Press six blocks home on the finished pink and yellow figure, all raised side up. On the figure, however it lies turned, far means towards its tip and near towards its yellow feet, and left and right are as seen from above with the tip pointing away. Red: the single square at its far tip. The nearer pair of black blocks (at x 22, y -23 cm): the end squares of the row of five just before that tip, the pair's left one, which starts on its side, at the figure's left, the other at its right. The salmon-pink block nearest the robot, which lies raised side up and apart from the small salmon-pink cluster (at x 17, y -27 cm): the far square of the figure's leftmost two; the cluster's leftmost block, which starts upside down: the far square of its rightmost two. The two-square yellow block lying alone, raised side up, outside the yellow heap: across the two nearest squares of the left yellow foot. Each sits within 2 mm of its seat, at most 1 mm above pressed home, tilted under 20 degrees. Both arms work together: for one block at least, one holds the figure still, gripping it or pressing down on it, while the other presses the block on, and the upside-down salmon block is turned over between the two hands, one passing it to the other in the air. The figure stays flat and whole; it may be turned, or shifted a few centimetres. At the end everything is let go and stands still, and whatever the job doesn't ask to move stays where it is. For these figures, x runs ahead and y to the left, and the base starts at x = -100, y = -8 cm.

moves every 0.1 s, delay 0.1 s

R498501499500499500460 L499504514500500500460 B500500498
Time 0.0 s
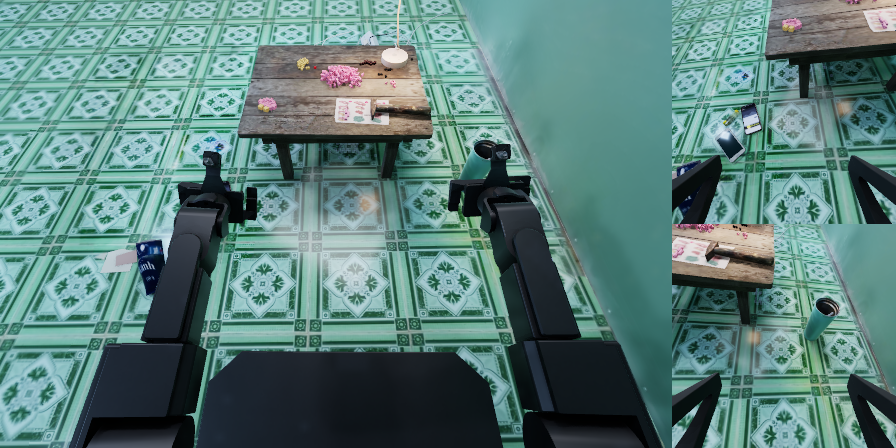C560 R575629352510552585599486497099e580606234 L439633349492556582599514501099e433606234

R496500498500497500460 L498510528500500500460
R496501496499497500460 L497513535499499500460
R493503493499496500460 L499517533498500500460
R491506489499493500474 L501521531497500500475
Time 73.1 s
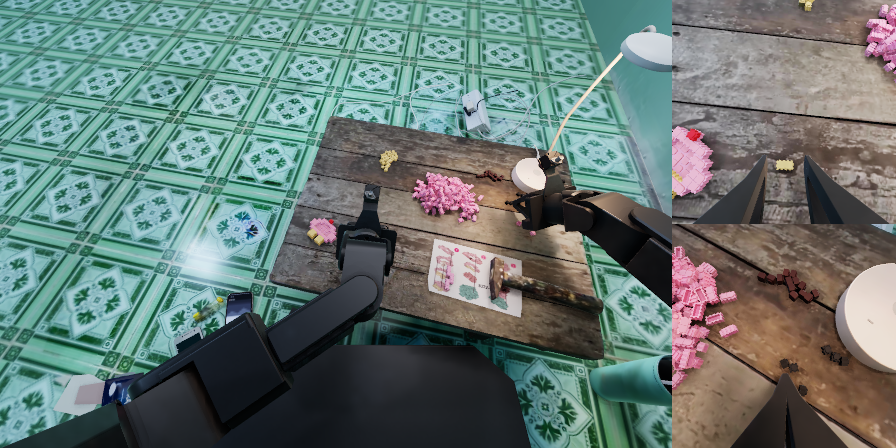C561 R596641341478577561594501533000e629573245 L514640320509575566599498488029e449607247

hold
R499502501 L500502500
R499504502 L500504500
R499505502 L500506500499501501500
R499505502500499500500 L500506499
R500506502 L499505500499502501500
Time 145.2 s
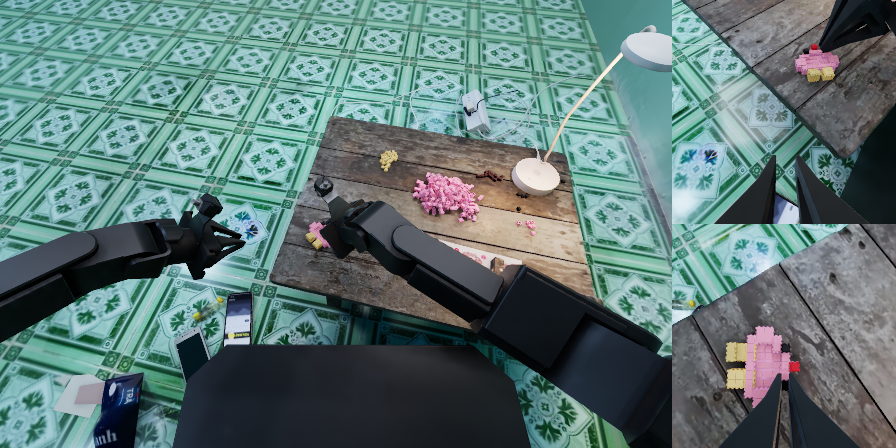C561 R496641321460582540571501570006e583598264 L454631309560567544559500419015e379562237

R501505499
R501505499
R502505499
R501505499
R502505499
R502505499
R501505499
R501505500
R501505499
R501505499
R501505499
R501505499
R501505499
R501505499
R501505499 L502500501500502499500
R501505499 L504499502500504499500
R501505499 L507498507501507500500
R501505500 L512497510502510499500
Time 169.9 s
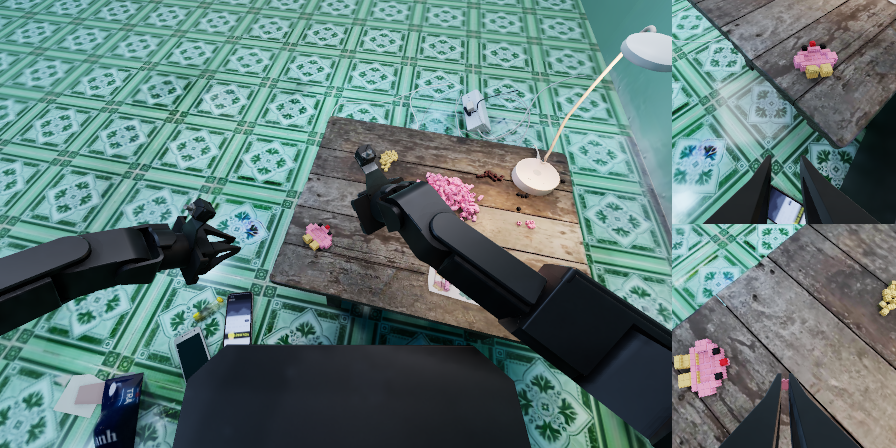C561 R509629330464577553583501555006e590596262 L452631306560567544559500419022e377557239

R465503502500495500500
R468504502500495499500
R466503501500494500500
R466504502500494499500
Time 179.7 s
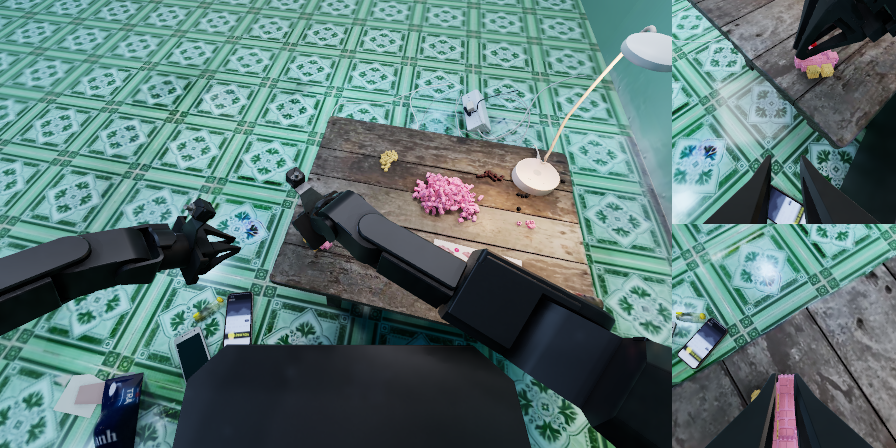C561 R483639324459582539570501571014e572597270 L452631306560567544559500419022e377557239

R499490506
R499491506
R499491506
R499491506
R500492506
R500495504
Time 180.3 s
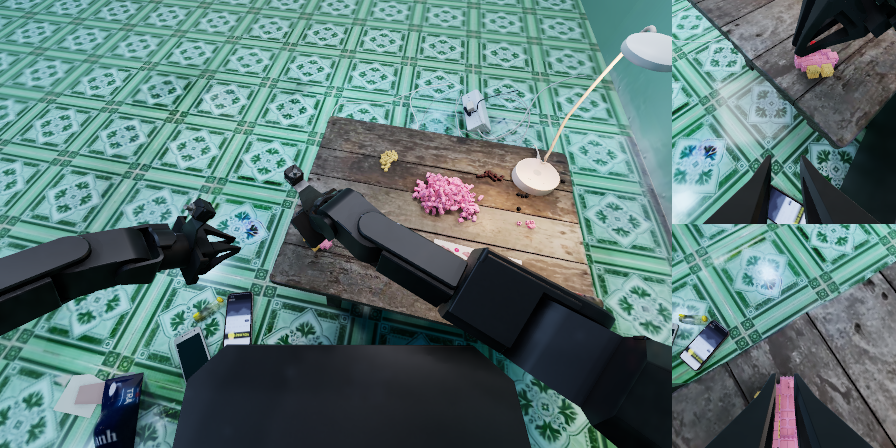C561 R482637324458582540570501572014e572597270 L452631306560567544559500419022e377557239

R501498502
hold
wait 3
R505497501500500500509
R509494501500500500509
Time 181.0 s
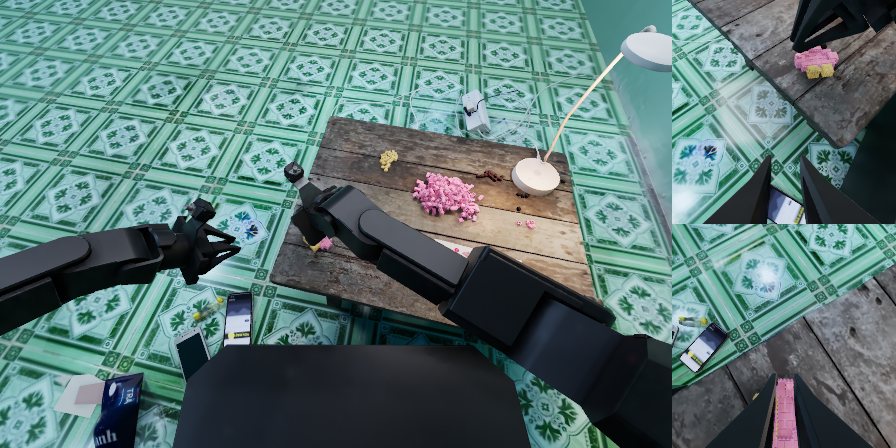C561 R483636325458581540570501572015e573596270 L452631306560567544559500419022e377557239

R521491501501499500505
R529489501
R536491501500498500500
R535493500
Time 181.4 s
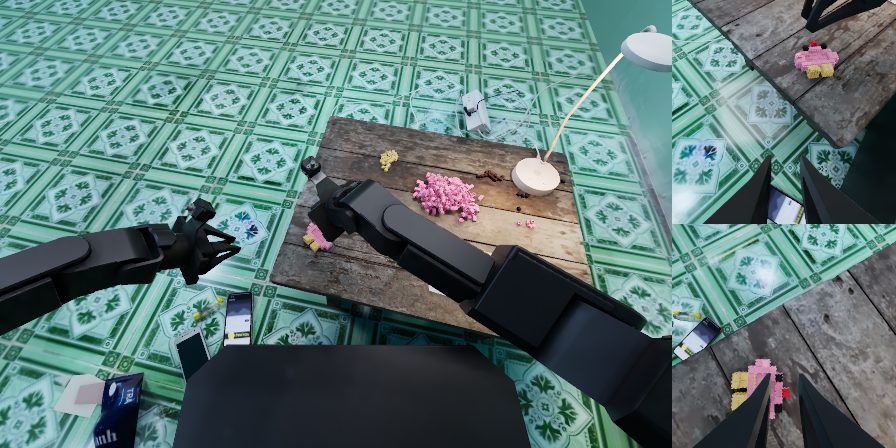C561 R492633326458581540569500573021e581595269 L452631306560567544559500419022e377557239

R534494500501498500500
R533497499
R535500498500498500500
R536503497
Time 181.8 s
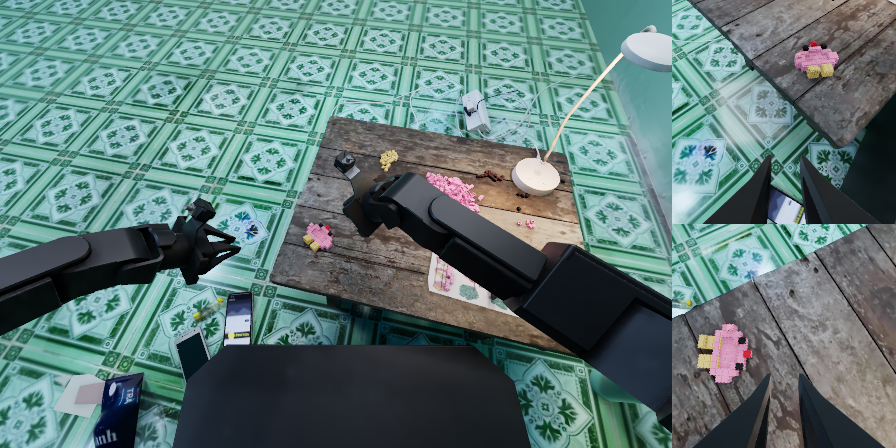C561 R506630327457581540566498575021e594591268 L452631306560567544559500419022e377557239

R525504497
R524505496499499500500
R526506493498497501500
R539508494
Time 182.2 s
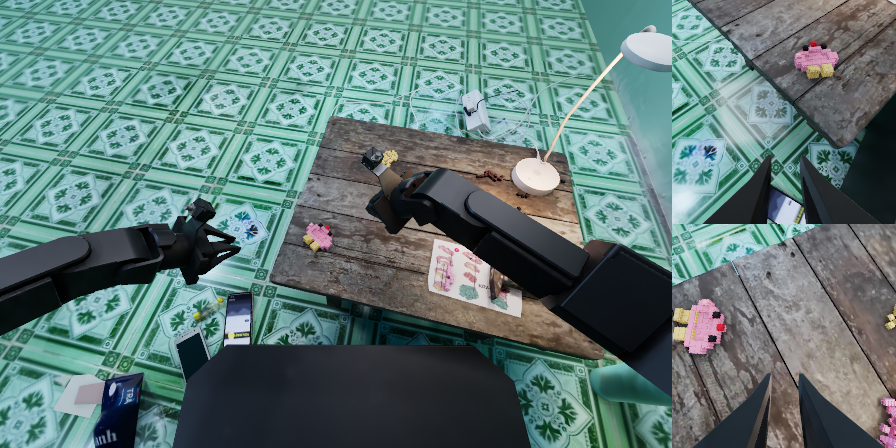C561 R517629329455580540564498577021e603587265 L452631306560567544559500419022e377557239

R530509495
R525509493498499499500
R526509491498497501500
R537509494
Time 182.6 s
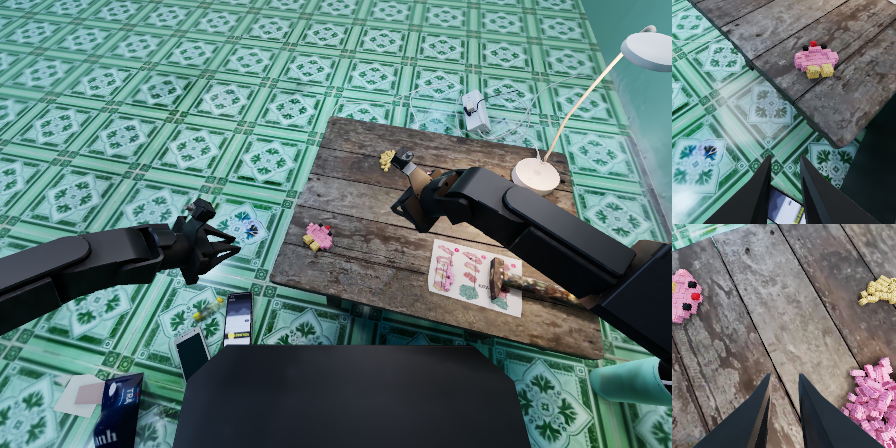C561 R529629329454580540562497578021e612581262 L452631306560567544559500419022e377557239

R533511495498501498500
R529512494497500498500
R531513493497499500500
R540512495497500499500
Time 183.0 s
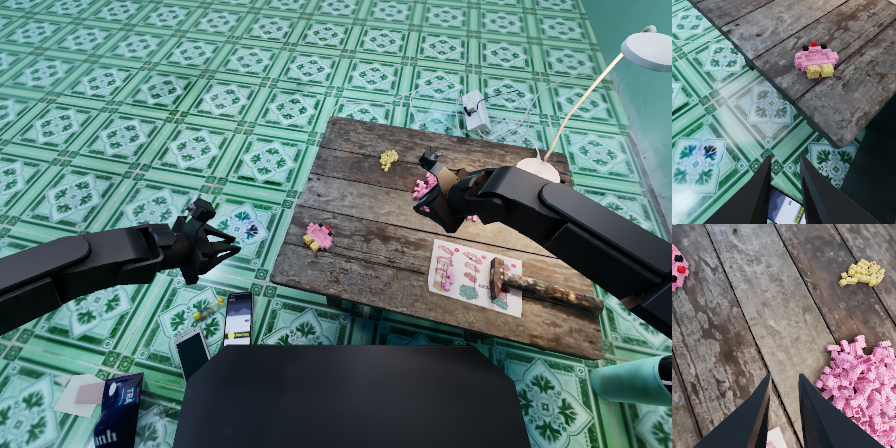C561 R540628329453579539560496580021e620576259 L452631306560567544559500419022e377557239

R536514496497502497500
R531513496497501499500
R532512494498499500500
R542513496
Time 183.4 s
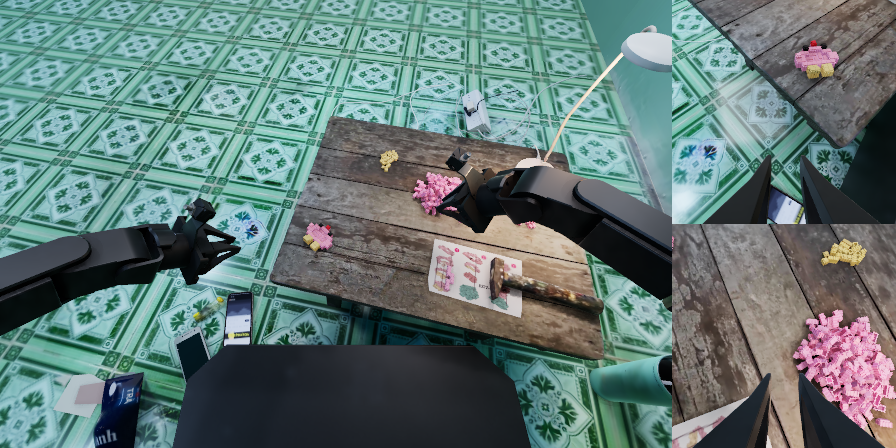C561 R551628330452579538558496581021e626570256 L452631306560567544559500419022e377557239

R537513497497502498500
R532513496497501499500
R533511495
R542510497498500499500
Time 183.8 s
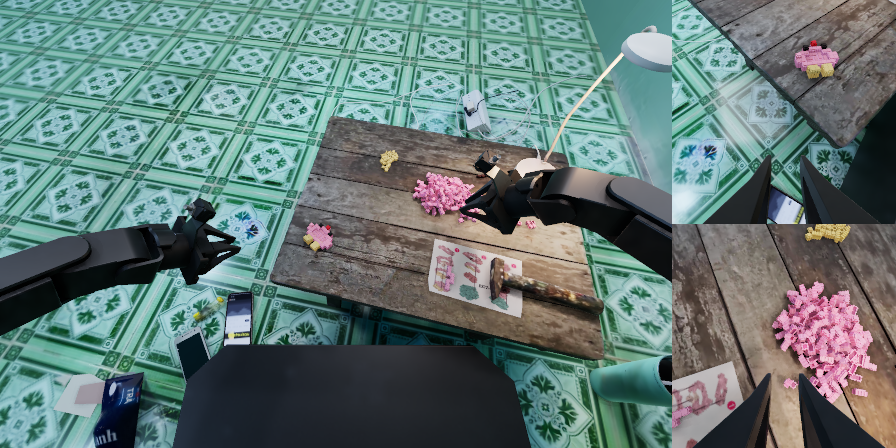C561 R563629330452579538556495582021e631565254 L452631306560567544559500419022e377557239

R537509499497502498500
R535510500498502498500
R532506501
R545506503499501498500
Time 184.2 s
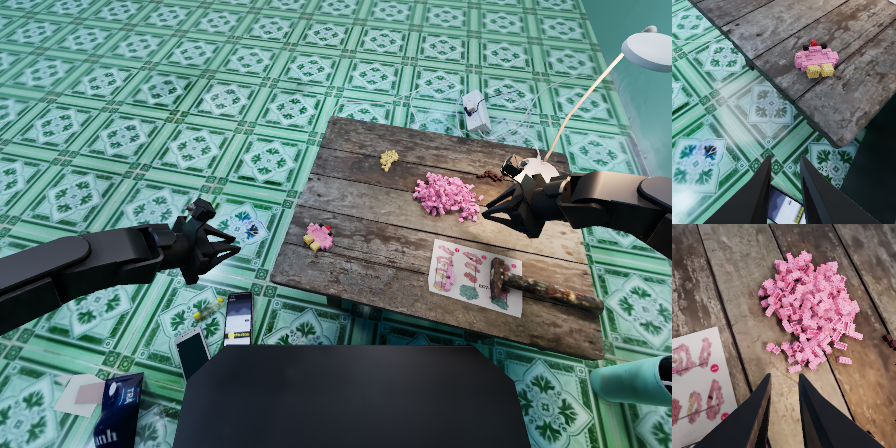C561 R574631329450579535555497584021e634561252 L452631306560567544559500419022e377557239

R536505504499502497500
R532507503499501497500
R527509500
R531511502
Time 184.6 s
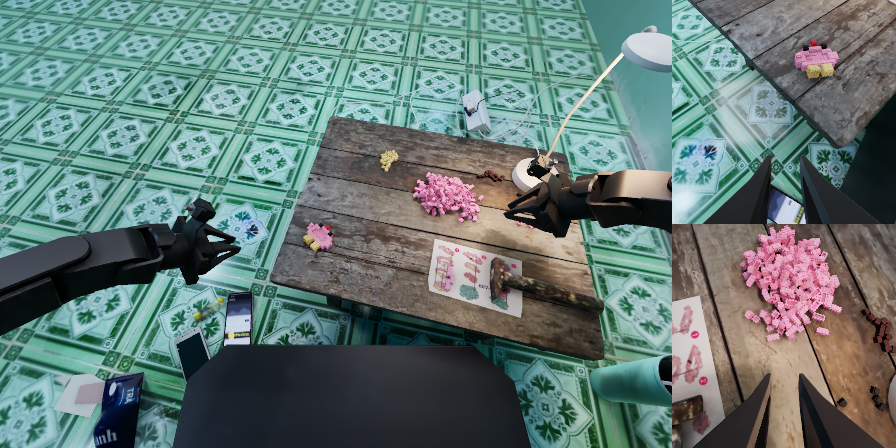C561 R586631330450579535553496585021e636557252 L452631306560567544559500419022e377557239

R529512501498501498500
R522512500
R516511501
R507512497498500499500
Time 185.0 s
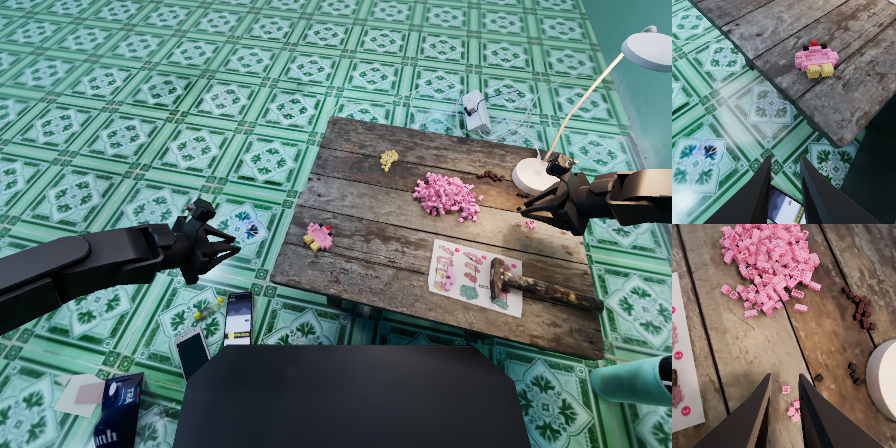C561 R595633331451579535553496584021e636556252 L452631306560567544559500419022e377557239

R502513496
R502513498497499499500
R502513498497499499500
R499514500
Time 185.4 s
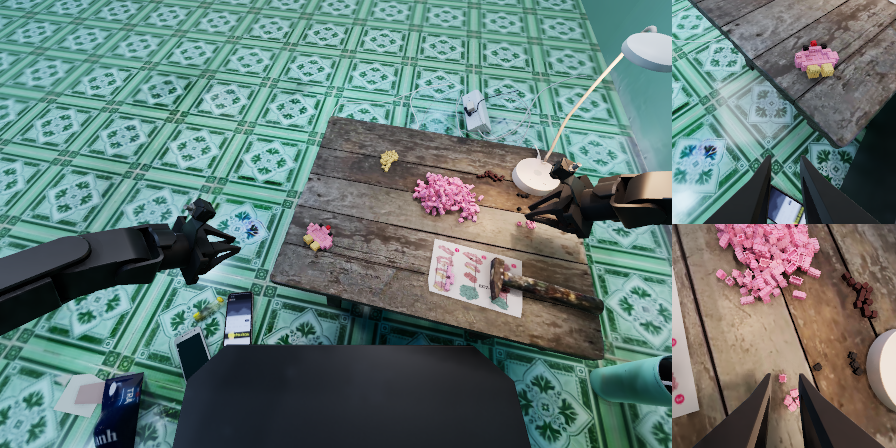C561 R597634331451581534552496585021e636556253 L452631306560567544559500419022e377557239

R496516498497499500500
R497515497497499500500
R498512499
R499511498498499500500
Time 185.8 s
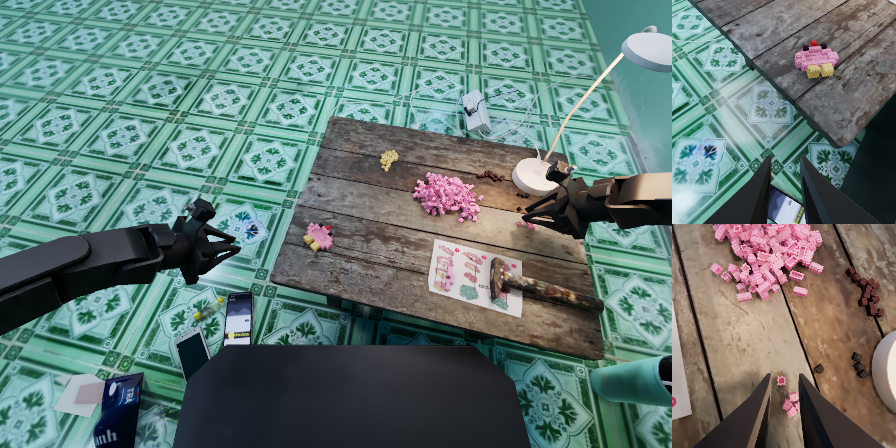C561 R597637331451581533552497585021e635557254 L452631306560567544559500419022e377557239

R498511497
R497511499
R497511498
R497510498
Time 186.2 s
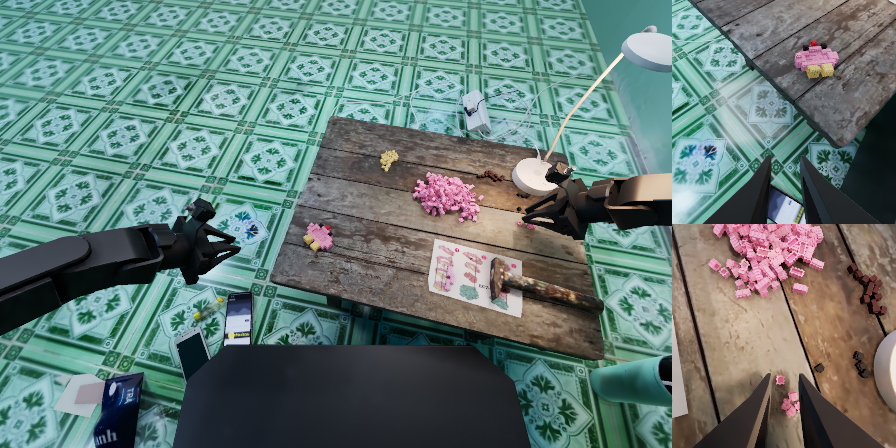C561 R597638331451581532551497586021e634557255 L452631306560567544559500419022e377557239

R497509498
R497508498
R497508498
R497506498
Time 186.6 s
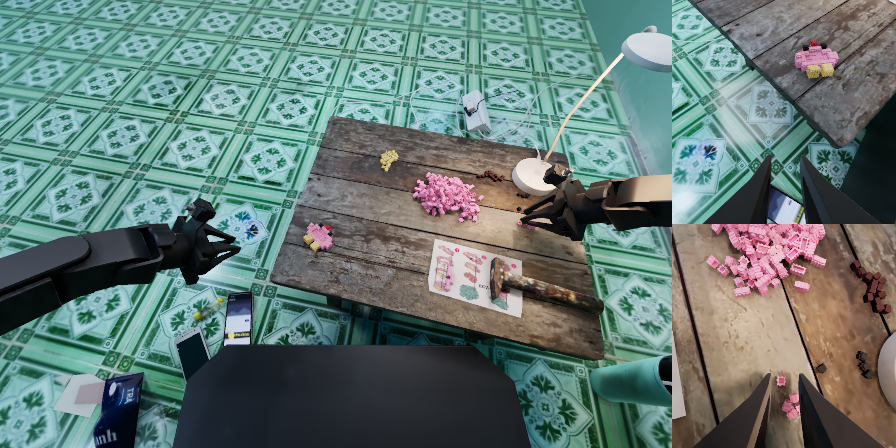C561 R597639331451581532551498586021e634558255 L452631306560567544559500419022e377557239

R500503499
hold
hold
hold
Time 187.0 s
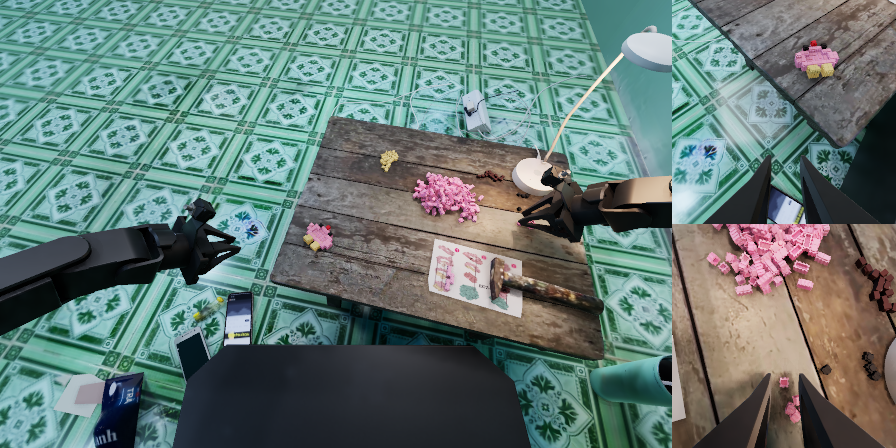C561 R597640331451581531551498586021e633558256 L452631306560567544559500419022e377557239

hold
R499502500499499500500
R499504500
R500504501499499500500
R501505499
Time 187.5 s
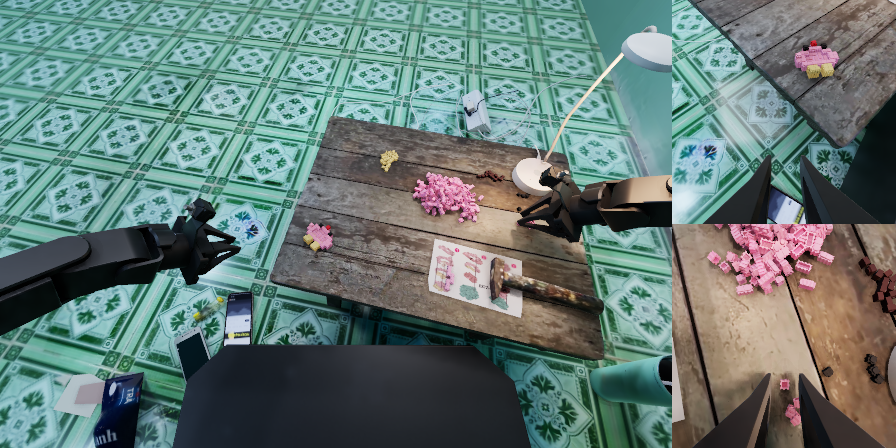C561 R596641331450582529550499587021e633558257 L452631306560567544559500419022e377557239

R502504501
R501504500499500500500
R500504500
R500504501499499500500
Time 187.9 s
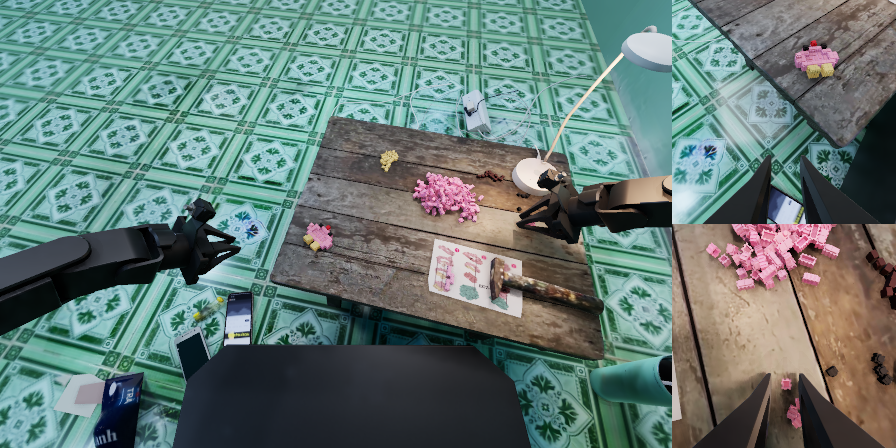C561 R597642330450582528549500587021e632559258 L452631306560567544559500419022e377557239

R500503500
R501501501
hold
hold
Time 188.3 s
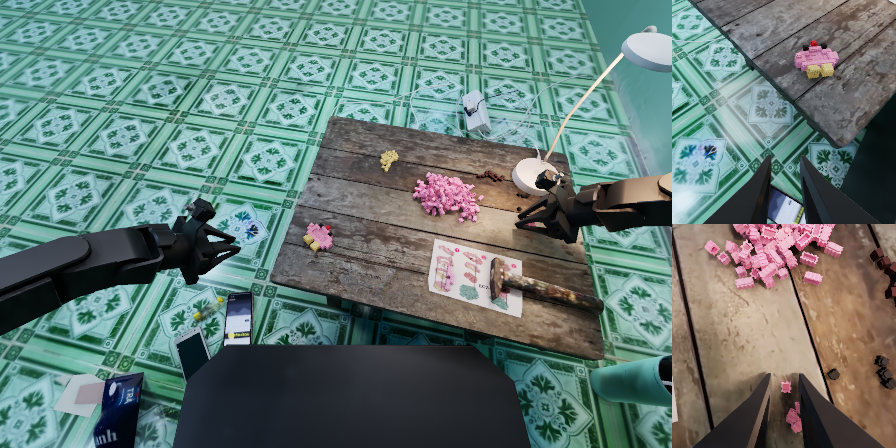C561 R596643331450582527548501588021e631559259 L452631306560567544559500419022e377557239

R501501500500500500485
R501501500500500500485
R501501500500500500494
hold
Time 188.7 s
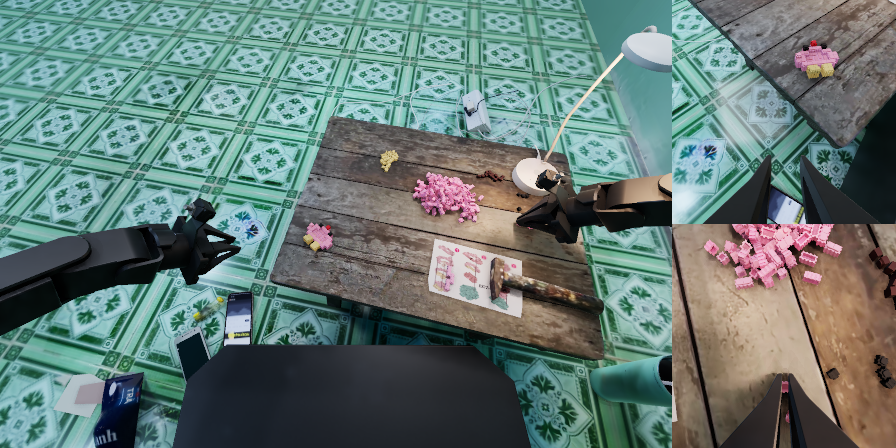C561 R596643331450582527548501587005e631559259 L452631306560567544559500419022e377557239

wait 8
R500497500 L504496500499500498500
R500492500 L509492501498500496500
R499490500 L517484503496500493500
R498489500 L525476505495501490500
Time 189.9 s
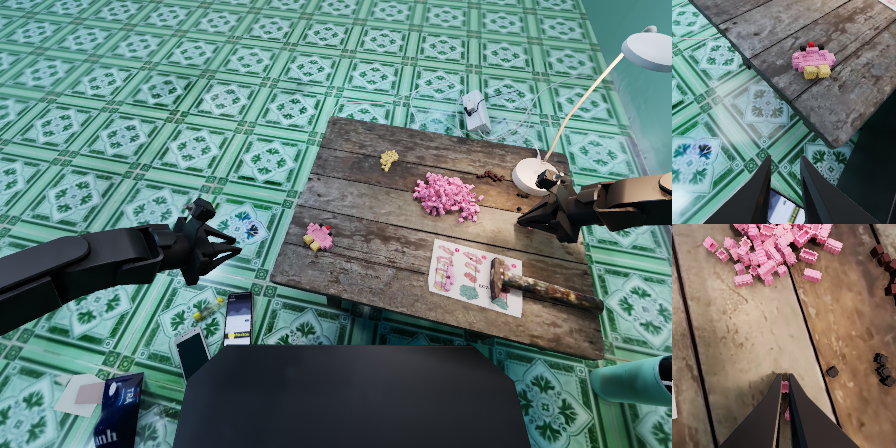C561 R597643331450583526548501588006e632559259 L453631305562567541559494420022e377558239

R495482499502499503500 L535469510496502485500
R494476498503499504500 L540468510494502482500
R488468496506498506500 L537475509493502483500
R483465493508496508500 L533480510493502484500
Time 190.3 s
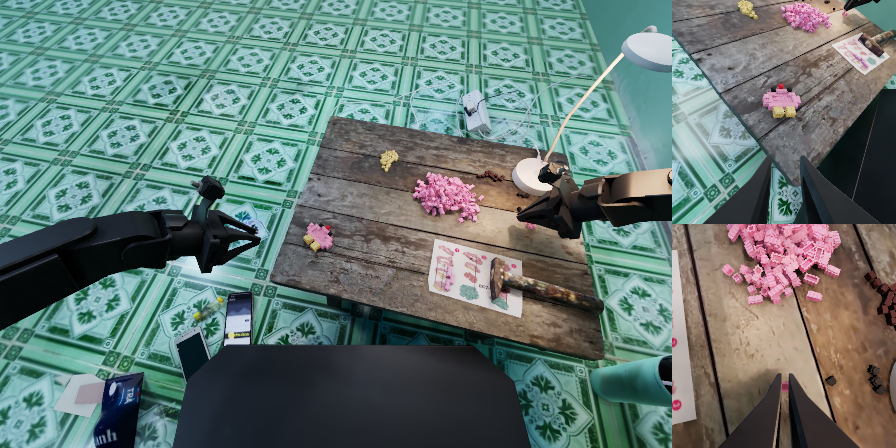C561 R594637331447580527547501588006e633557257 L466620306576556533554473420022e379560243

R486477489505496506500 L520490509496501490500
R483481489506496508500 L517493510496500491500
R476476489509495512500 L520490509493500488500
R482481488506496508500 L520491510495500490500
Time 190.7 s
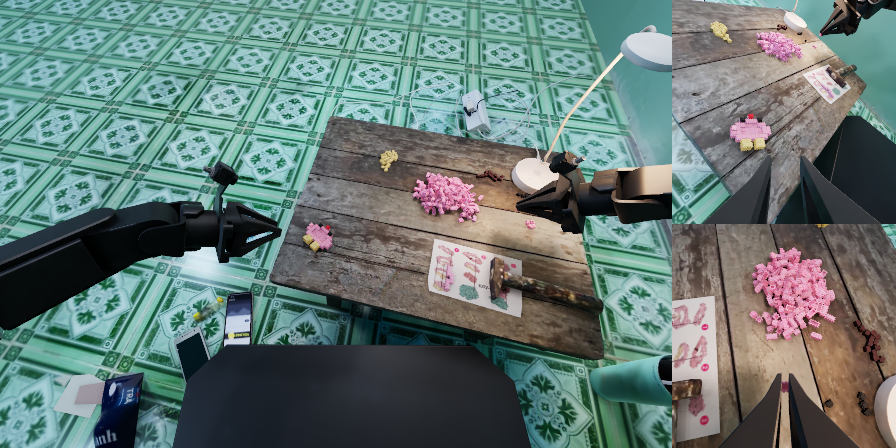C561 R586626330436570532542497591006e636555253 L475615308586543526545456422022e383564246

R482484488507495508500 L523491509494501488500
R476480488511494513500 L526488508492501485500
R473482485512493513500 L531489510491501484500
R474484484511492513500 L533488508491501483500
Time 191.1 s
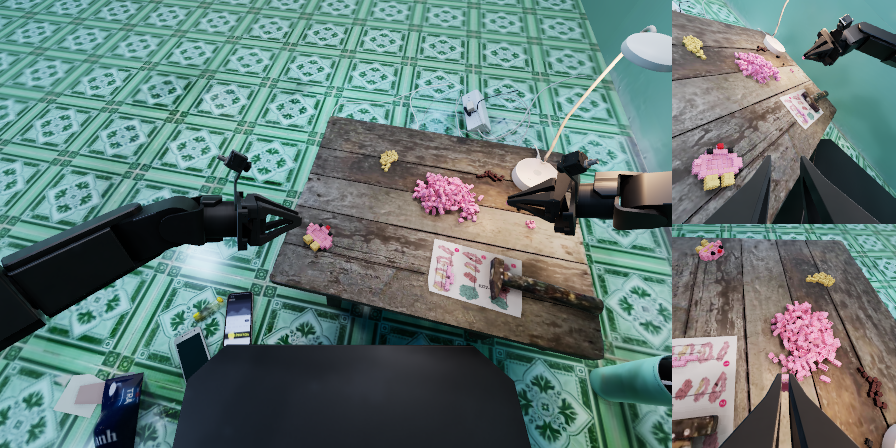C561 R577618327423553536536490593006e638555249 L485610310594527521533440427022e388570251

R473483486511492514500 L532490509491501484500
R472484488512493514500 L532490507490502484500
R470484487512493514500 L532491507490502484500
R466486485511492515500 L533491507490502484500
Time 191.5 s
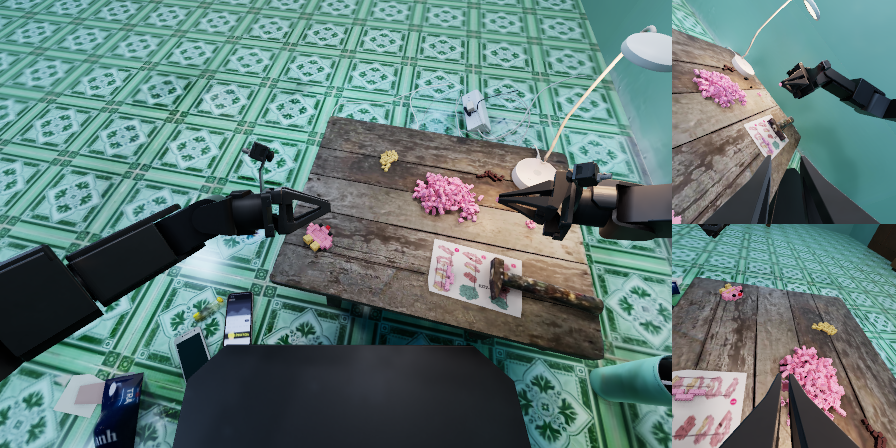C561 R569611323412531535530480593006e637557247 L498603313599504517514424436022e398578256

R468484486511492515500 L533491506490502484500
R469484487511493515500 L533490506490502484500
R470484487512493515500 L533491506490502484500
R469484486511493515500 L533492505490502485500
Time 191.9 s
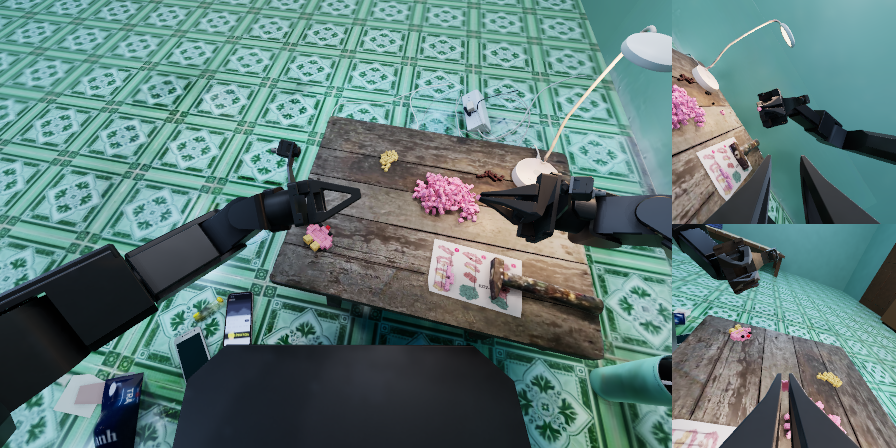C561 R557605319404506528525469592006e634563247 L510598315597481515492415447022e409586260

R470484486511493515500 L529494504491501487500
R470483486512492515500 L524495503493501489500
R471485486511493514500 L516499502495501493500
R472486487510493513500 L512503501496501496500
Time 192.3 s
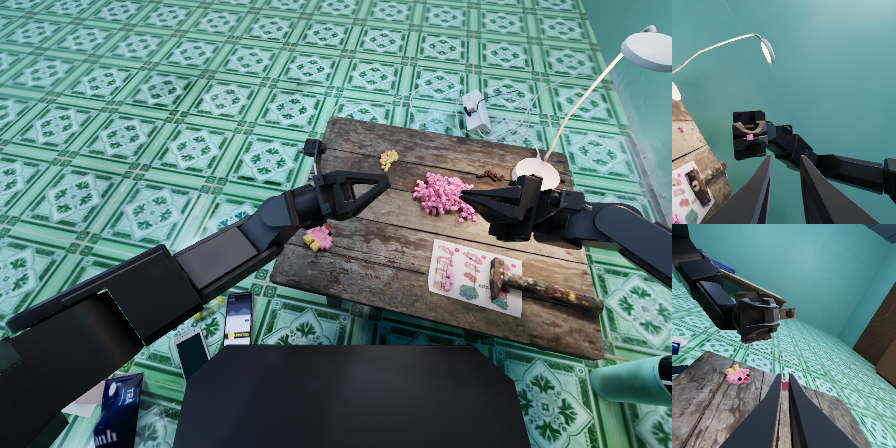C561 R546598316403482517523458588006e629570249 L519593317592465516475414456022e420591263

R482491490506495509500 L506503500497501497500
R485493492505497508500 L508503498499499499500
R486492492506496508500 L509502496
R488495493503497506500 L508501495
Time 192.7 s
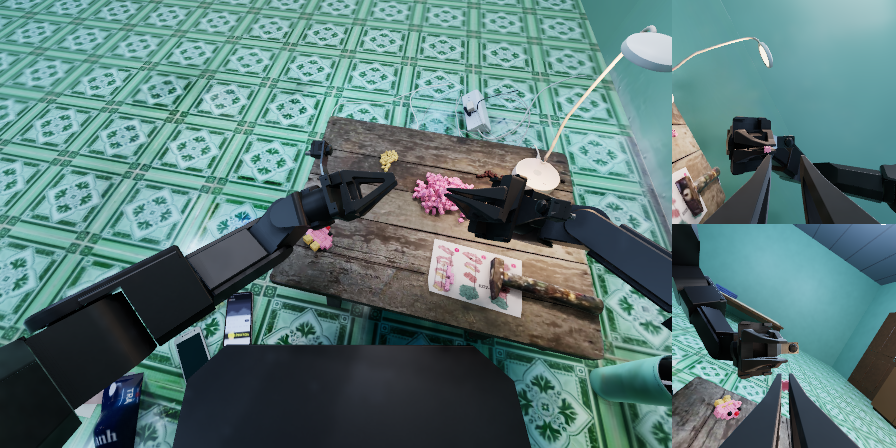C561 R539593313406467508524452584006e625575251 L521593318591462518473414457022e423592264

R491497495502498504500 L509499496500499499500
R494495495503498503500 L511499496501498499500
R492498498502498502500 L511497494
R490499500501498502500 L508495496500499499500
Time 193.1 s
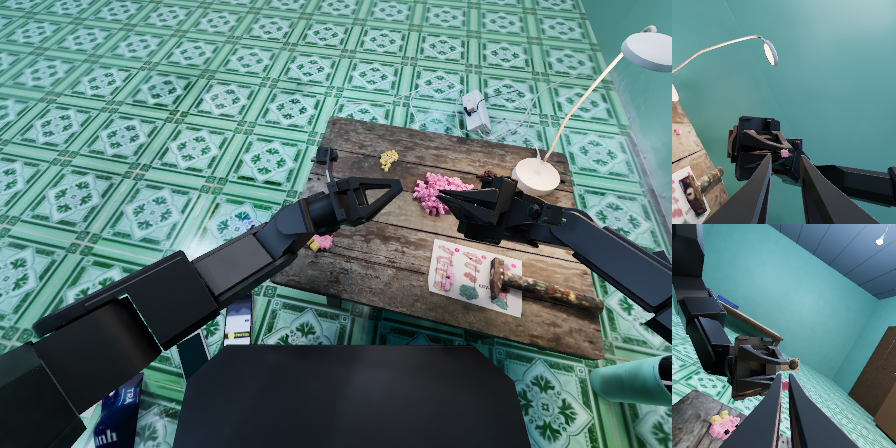C561 R536592311407462504524450583006e622578252 L524595317591463519474413457022e425594263

R494498502 L504495498
R496499502500499501500 L503495497
R496500502500498501500 L503497498
R495500502 L503496499
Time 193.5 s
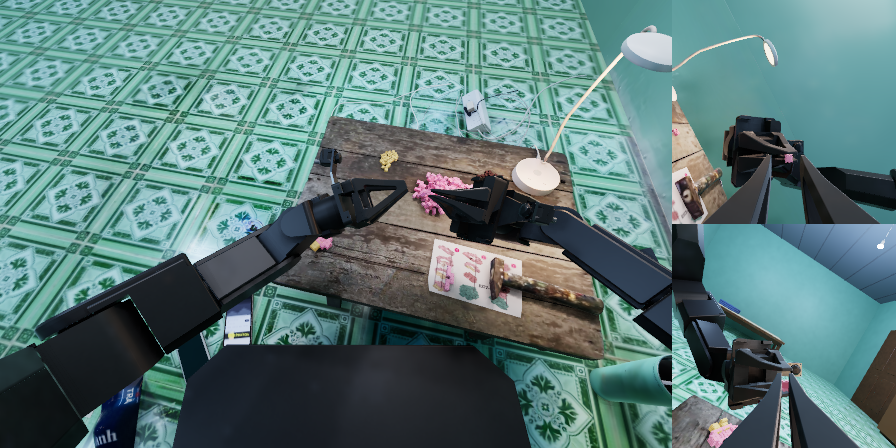C561 R533592311408461501522450584006e621579253 L526595316591463520474413457022e425594262

R495500503 L503496499
R497501502 L503496499
R497500502500499500500 L503496499
R497500501 L503496499
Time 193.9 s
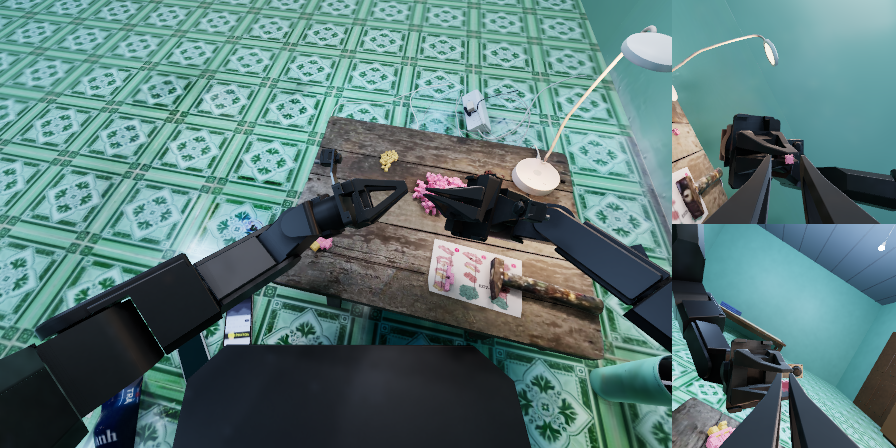C561 R532592312408460500522450584006e619580255 L526595316591463520475413457022e425594262

R498499501 L502497499
hold
hold
hold
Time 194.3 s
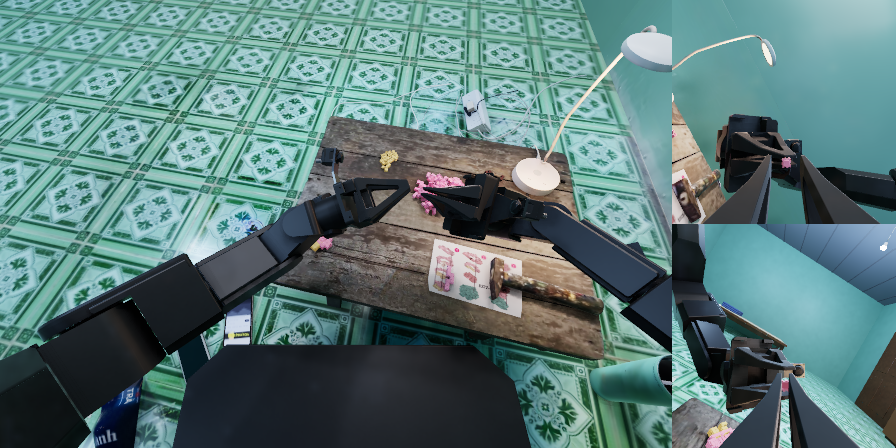C561 R531592312408460500521450584006e619580255 L526594316591463520474414457022e426595262

L502499499501499499495
L503499499501499499495
L504500499
L503500499500499500500
L503500499
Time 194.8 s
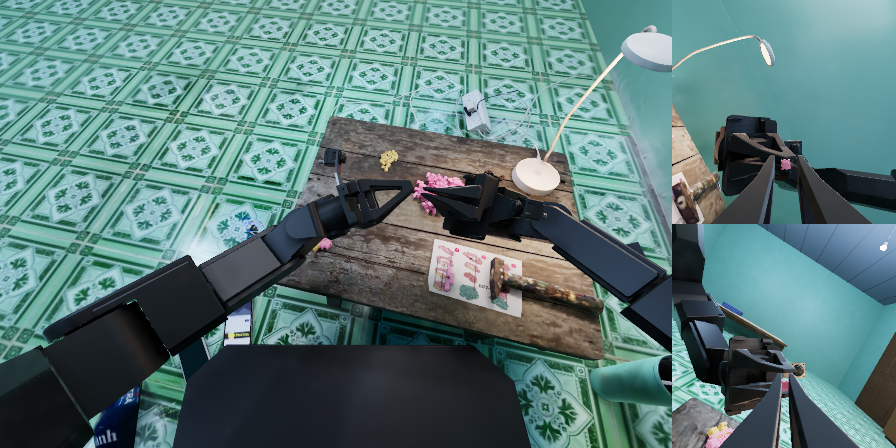C561 R531592312408460500521450584006e619580255 L528593315590462521474414456017e427595261

L504499498500499499500
L504499499
L504499499500499499500
L503500499
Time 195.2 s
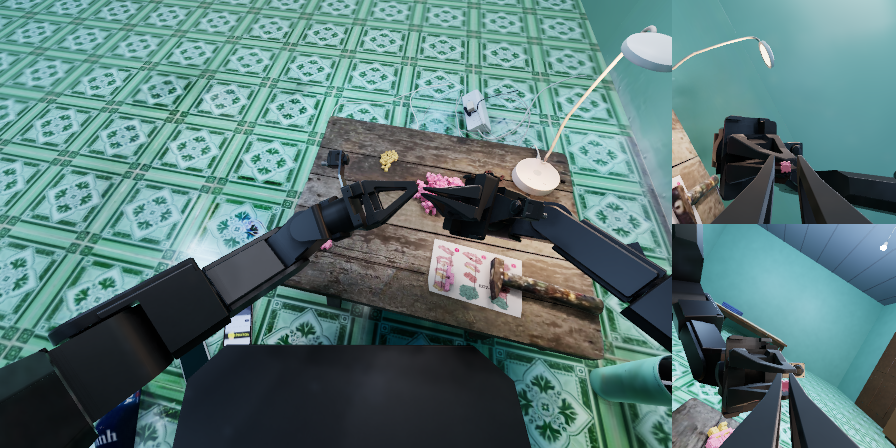C561 R531592312408460500521450584006e619580255 L529593315589461522474414455017e428596261

L503500498500499499500
L502499499
hold
hold
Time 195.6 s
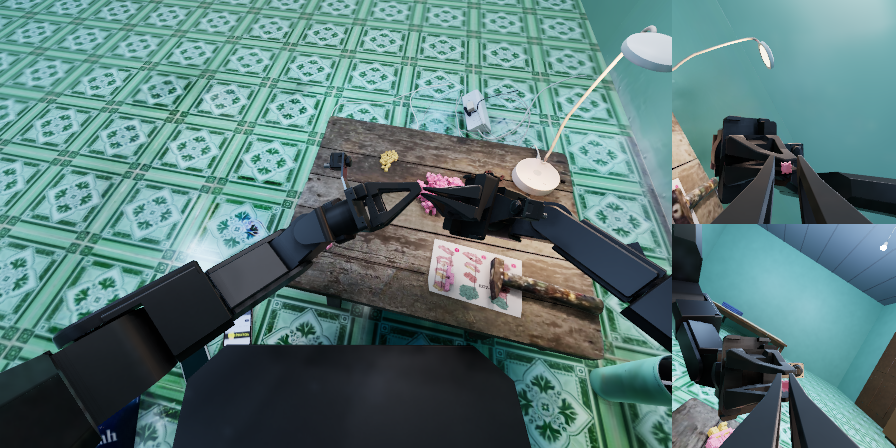C561 R531592312408460500521450584006e619580255 L530593314589460523474415455017e429597260

hold
hold
L500500500500500500489
L500500501500500500489
hold
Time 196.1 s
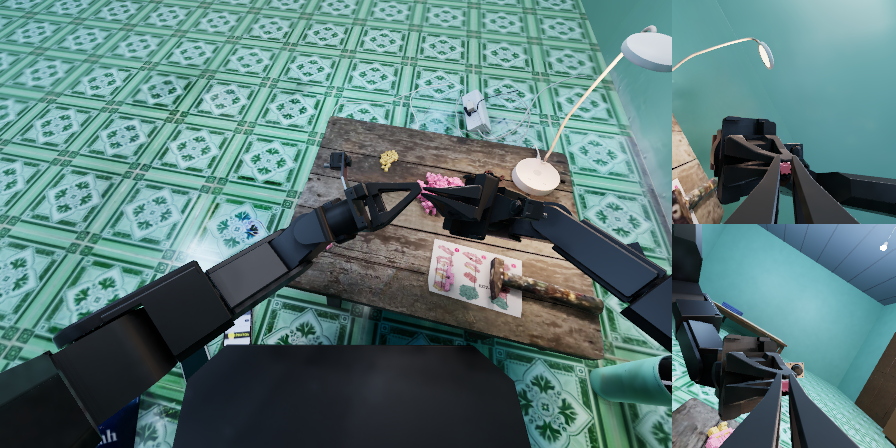C561 R531592312408460500521450584006e619580255 L530593314589460523474415455007e429597260

hold
hold
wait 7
R500501500500500500515
R500501500500500500515
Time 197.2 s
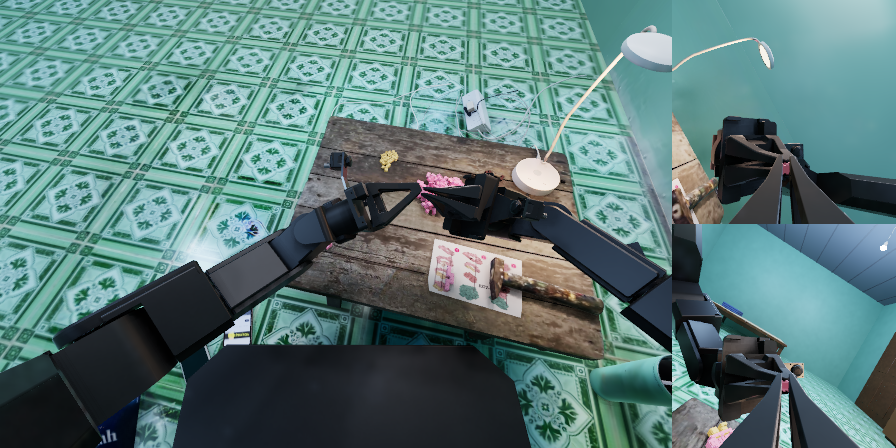C561 R531592312408460500521450584008e619580255 L530593314589460523474415455005e429597260

R500501500500500500510
hold
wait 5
R502500500
R503500499
